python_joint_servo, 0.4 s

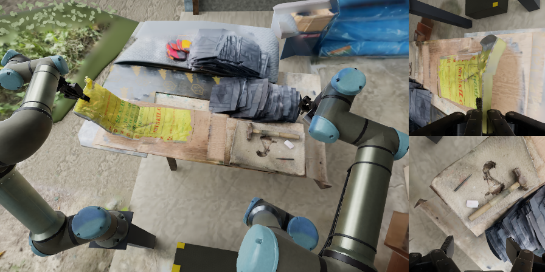R joints 64 -115 111 -104 -90 20, 406 -429 353, 27 -11 -96, 69 72 11, 72. L joints 112 -66 79 -85 -128 31, 550 568 230, -2 -66 -75, 3 75 -66, 3. Camera -106 -37 1087, 49 2 -87, 5 -100 0
right.servo_j([1.124, -2.011, 1.941, -1.809, -1.569, 0.352])
right.gripper.move(0.072)
left.servo_j([1.947, -1.147, 1.384, -1.479, -2.231, 0.539])
left.gripper.move(0.003)

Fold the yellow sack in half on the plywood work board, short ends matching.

right.servo_j([1.198, -1.863, 1.892, -1.757, -1.621, 0.867])
right.gripper.move(0.060)
left.servo_j([1.584, -1.431, 1.532, -1.668, -1.845, 0.059])
left.gripper.move(0.000)
